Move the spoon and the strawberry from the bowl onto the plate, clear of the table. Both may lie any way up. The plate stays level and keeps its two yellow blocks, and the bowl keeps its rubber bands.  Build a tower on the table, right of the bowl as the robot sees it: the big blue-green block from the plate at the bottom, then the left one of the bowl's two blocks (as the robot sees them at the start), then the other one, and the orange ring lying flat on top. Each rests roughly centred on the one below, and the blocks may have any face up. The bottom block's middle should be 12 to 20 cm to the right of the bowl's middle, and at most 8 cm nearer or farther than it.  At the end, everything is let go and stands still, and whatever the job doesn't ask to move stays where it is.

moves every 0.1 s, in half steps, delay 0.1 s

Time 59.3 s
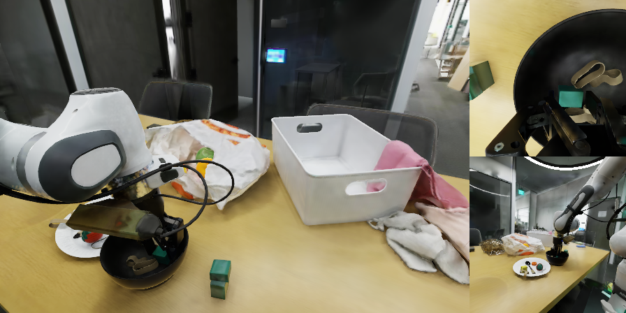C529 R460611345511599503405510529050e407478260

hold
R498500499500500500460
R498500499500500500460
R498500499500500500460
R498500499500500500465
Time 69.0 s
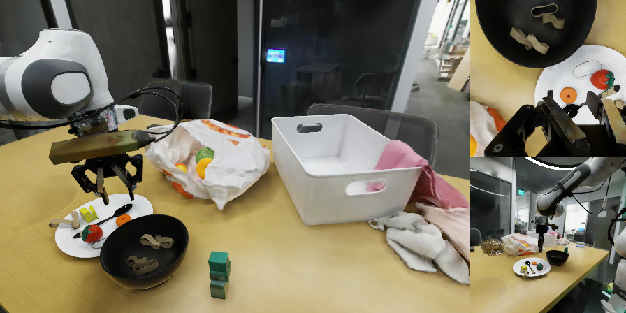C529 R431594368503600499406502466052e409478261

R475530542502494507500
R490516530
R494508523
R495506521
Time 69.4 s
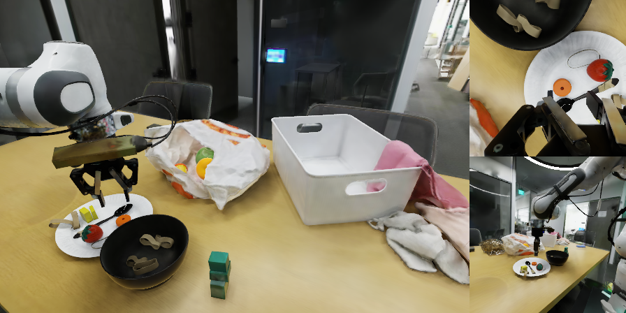C529 R426597372501600499407500463052e413478267

R495506520
R497508516
R496506511
R498504506
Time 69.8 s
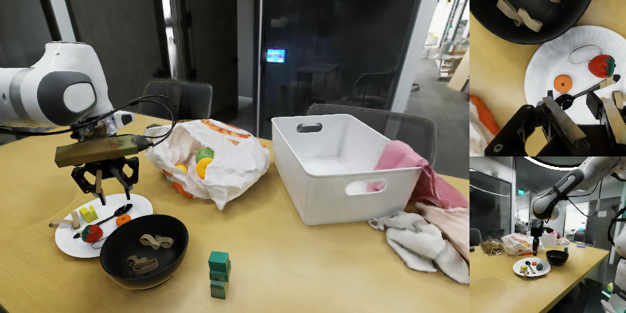C529 R426598374500600500407500462052e414478268

hold
hold
hold
hold
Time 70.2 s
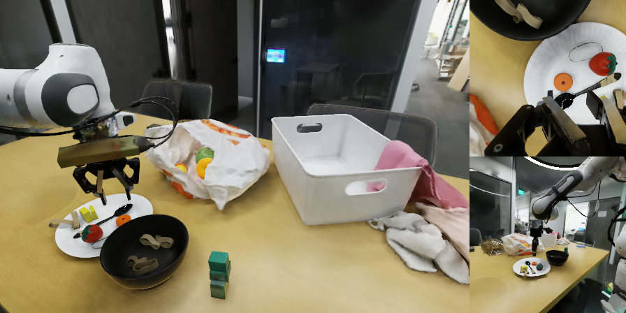C529 R426598374499600500407499462052e415479269

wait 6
R503524499
R503552499
R501574498
R497590497
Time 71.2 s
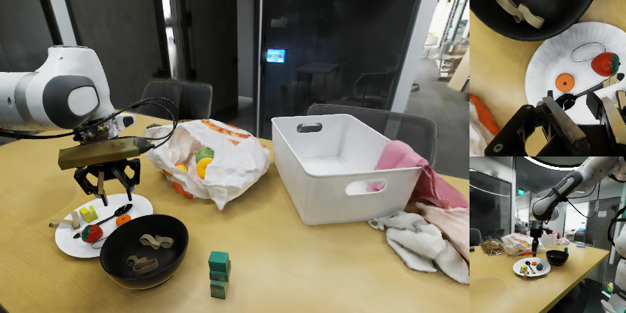C529 R426600374501600500407501462052e415479270

R494582498
R494566500
R496546501
R497532501
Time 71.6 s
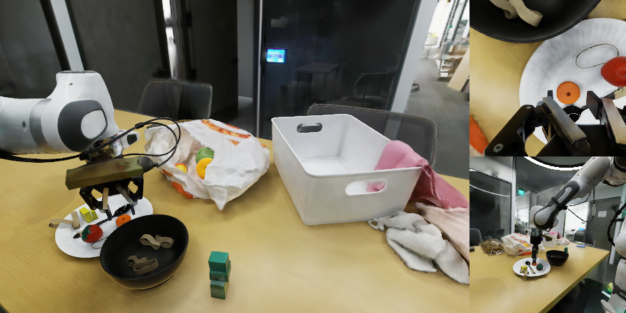C529 R426611374500600500407500462052e420480275

R498522499
R498516499
R498512499
R499510497
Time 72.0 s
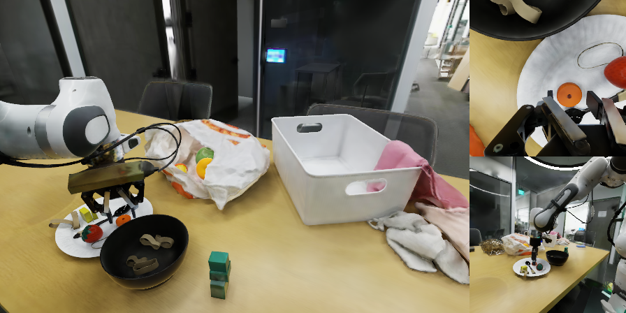C529 R426613374500600500407500462052e421481277

R499510497
R499510497
R499510497
R501508498
hold
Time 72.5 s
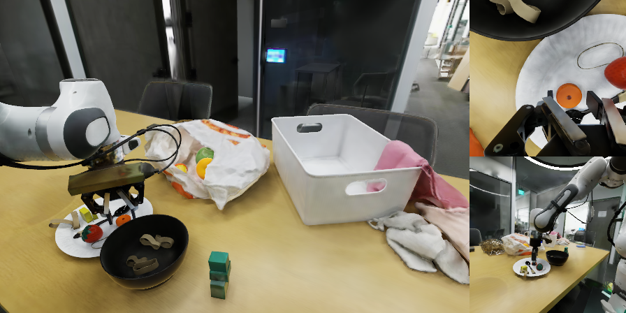C529 R426614374500600500407500462052e421481277

hold
hold
hold
hold
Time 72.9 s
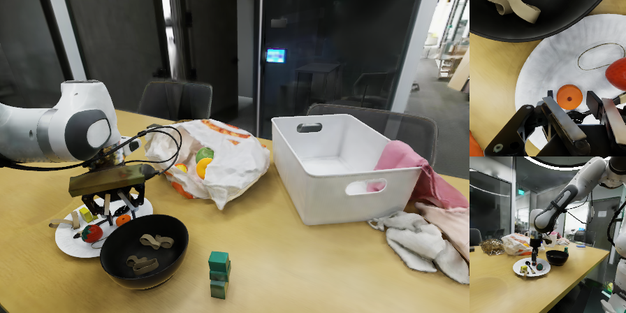C529 R426614374499600500407499463052e422481278

hold
hold
R498498499500500500460
R498498499500500500460
R498498499500500500460
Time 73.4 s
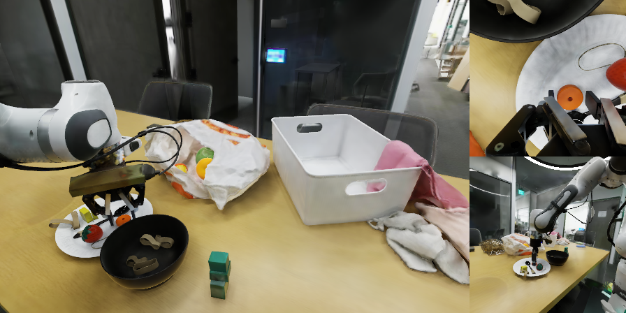C529 R426614374499600500407499463044e422481277

R498498499500500500462
R498498499500500500464
R500498500500500500464
R500498500500500500464
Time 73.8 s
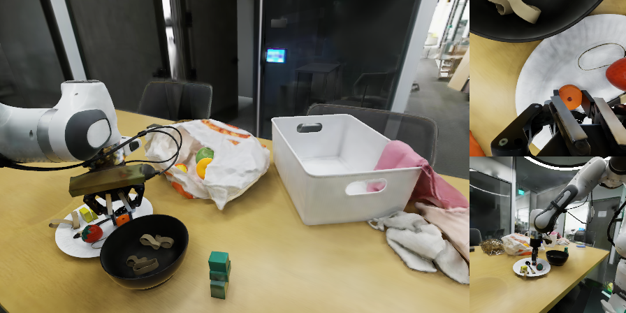C529 R426614374500600500407500463036e421481277

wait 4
R500466500
R500434500
R501398498
R500372494
R523370476
R544378458498496499490
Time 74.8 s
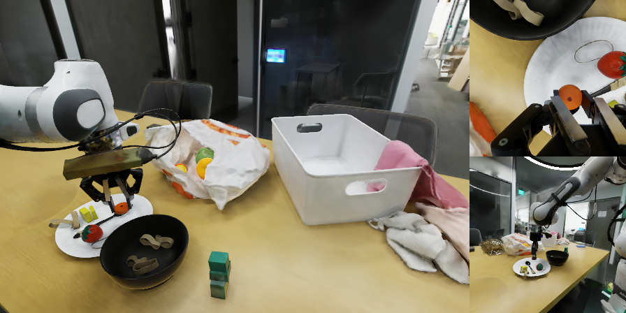C529 R427603375500600501407501464036e417479271

R578412434
R603442417498496499490
R617470405
R620486397498496499490
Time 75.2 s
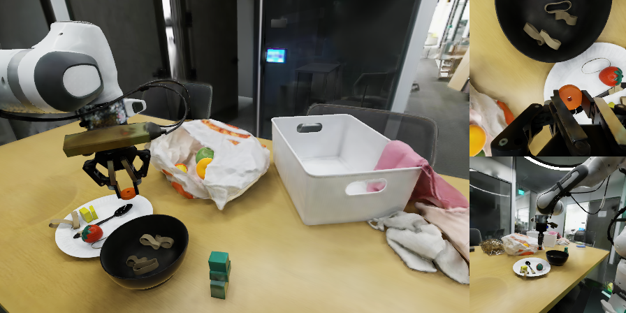C529 R439589368503600501407503465036e410478261

R619492395
R613490397
R615488400500494500490
R614488402501494498490
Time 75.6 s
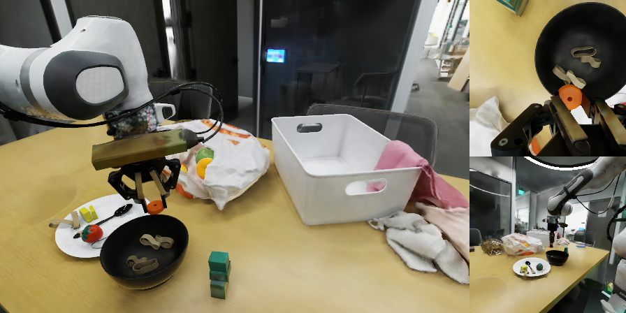C529 R459589354505600499406504465036e407477255

R616488402501494498490
R620490404501492496490
R615492411501492496490
R611494417501492496490
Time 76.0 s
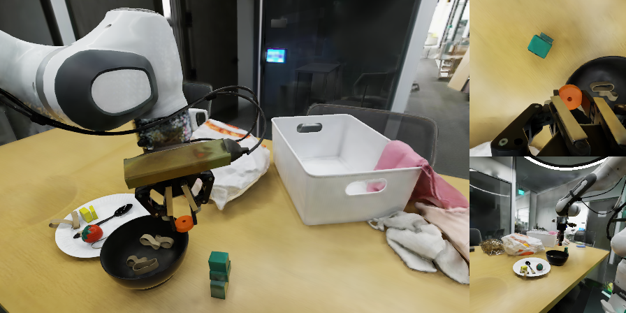C529 R477587340506600499406505465036e406477252

R585496436501492498490
R564496454501494498490
R536498476501494498490
R518500491501492498490
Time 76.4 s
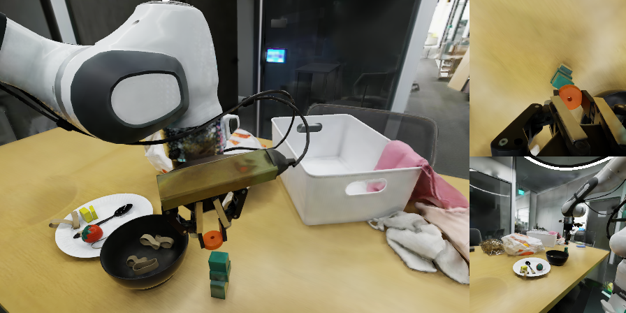C529 R490586330507600499406506466036e407477251

R509500499500492500490e511500493
R506502500502492501490
R504502501502494501490
R504502501502494501490
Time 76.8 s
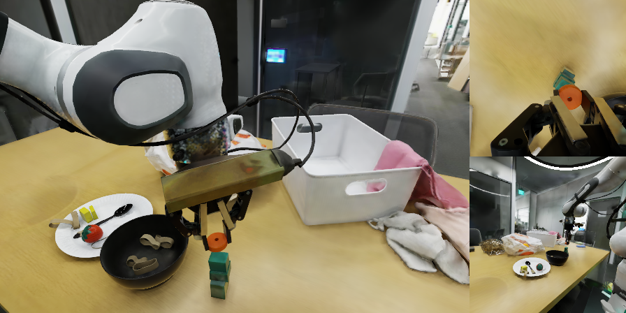C529 R492586329508600499407507465036e408477251

hold
R499504502
R499504502
hold
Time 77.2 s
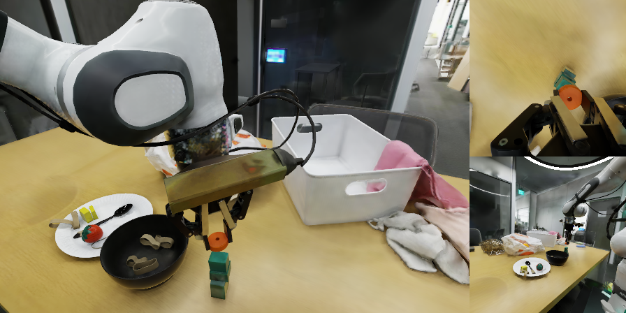C529 R492586329507600500407507463036e408477250

hold
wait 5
R502514501
R500528500504500501490
R500536500
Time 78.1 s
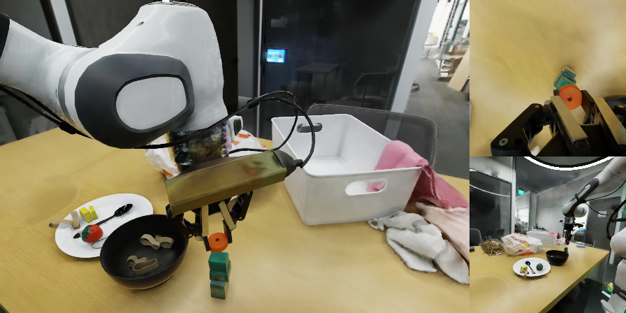C529 R492587330507600500408507462036e409477250

R498536499
R496528501
R497520501
R497512501
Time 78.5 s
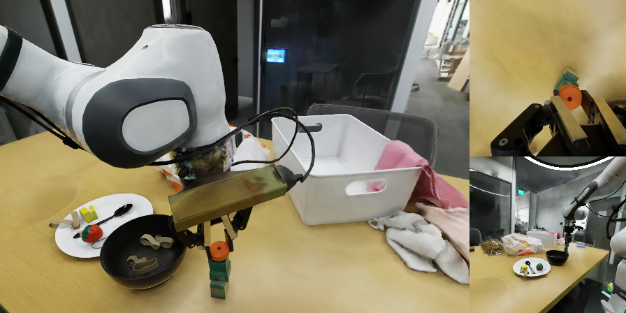C529 R492592329507600501408507462036e411477252

R497508501
R496504501
R496502501
R496502501
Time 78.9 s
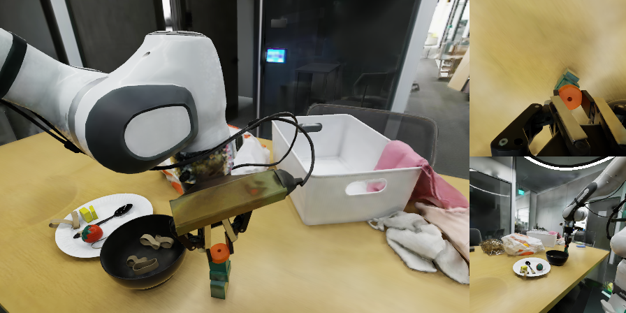C529 R492593329507600501408507462036e411477252

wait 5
R497498501
hold
hold
hold
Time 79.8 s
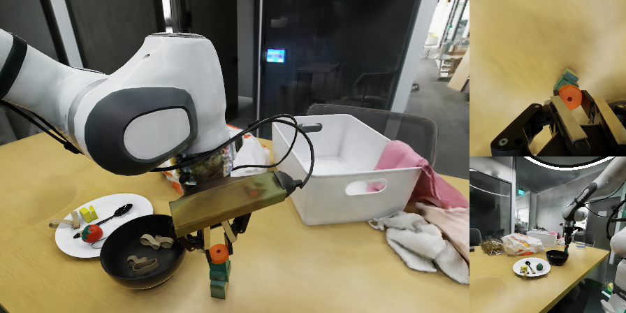C529 R492593330507600502408507462036e411477252

hold
R500498500500500500515
R500498500500500500515
R500498500500500500515
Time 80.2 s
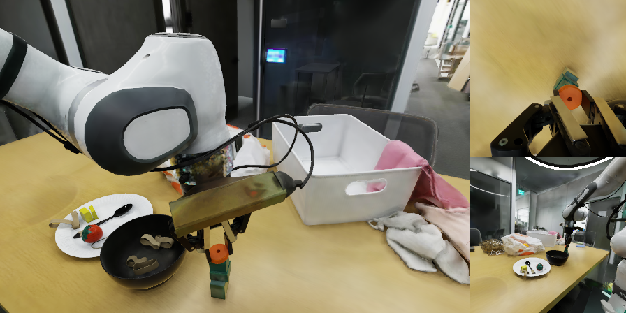C529 R492593330507600502408507463039e411477252

R500498500500500500509
hold
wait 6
R500476500
R500456500
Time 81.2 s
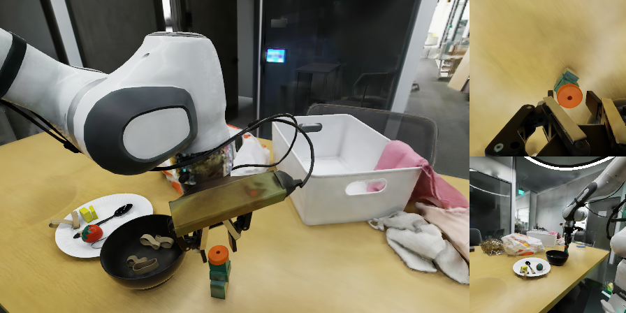C529 R492593330507600502408507463051e411477252

R496434505497500501538
R493422508497500501538
R490424516497500501536
R487434521497500501525
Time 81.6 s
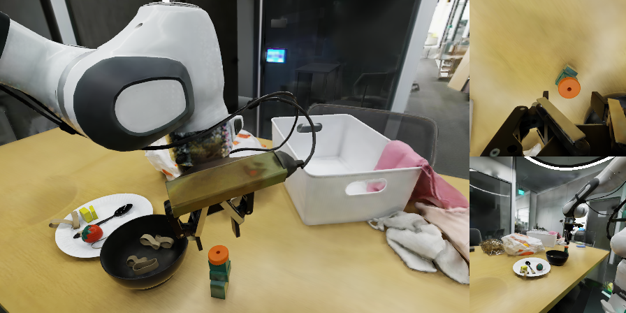C529 R492585331508600503408508462069e408477250

R488458515497500503516
R490478509497502503505
R494492504
hold
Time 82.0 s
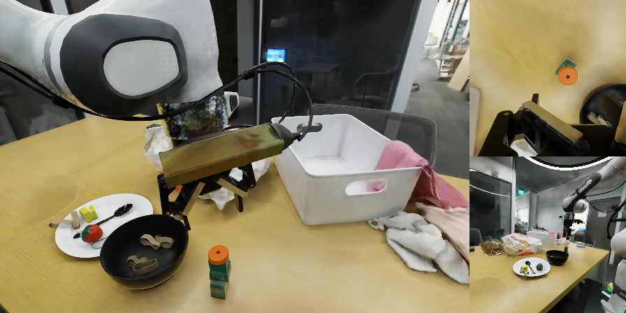C529 R491578333508600503408508461089e406477248

hold
hold
hold
hold
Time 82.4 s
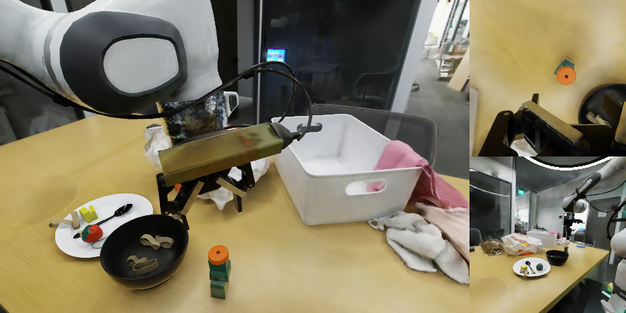C529 R490578333507600503408507461089e406477248

R502502501
R504504501
R504504499
R504504499
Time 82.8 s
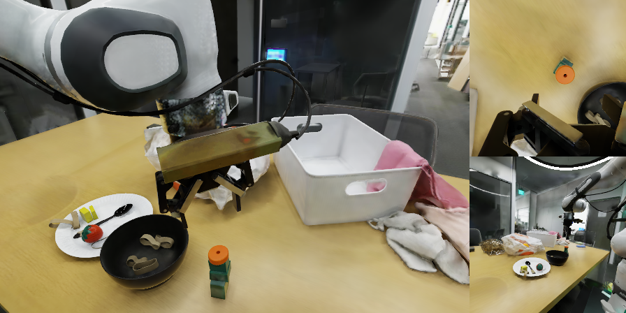C529 R490578333506600502408507462089e407477248

R504502499
hold
hold
hold
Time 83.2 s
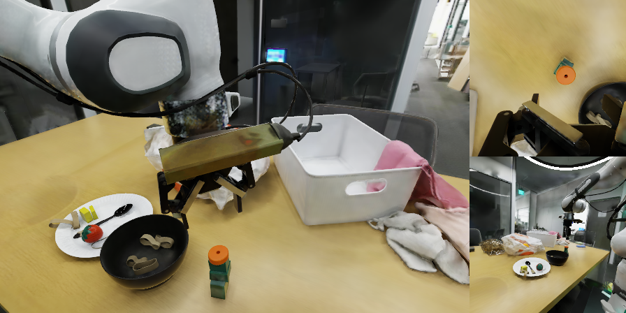C529 R490578333506600502407506463089e407477249

hold
hold
hold
hold
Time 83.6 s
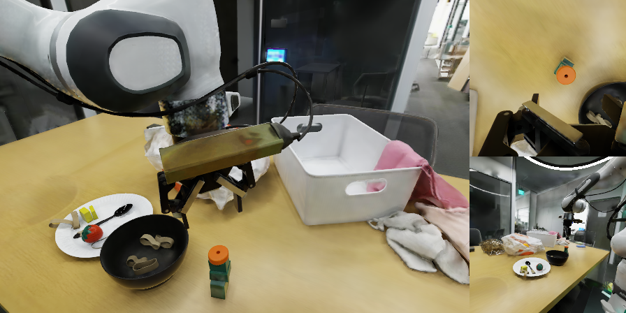C529 R490578333506600502407506463089e407477249

hold
hold
hold
hold
